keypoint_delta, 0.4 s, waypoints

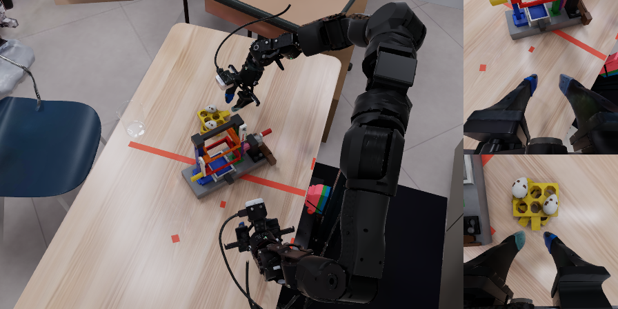R 2 1095 882, -44 86 -25, -48 0 88, 32. L 51 1057 479, -20 64 74, 96 -1 27, 35. Camera 1151, 0 84 54, 100 0 0

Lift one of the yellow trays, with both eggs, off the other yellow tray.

R488524493502500495497499503 L500500500503500500494500498
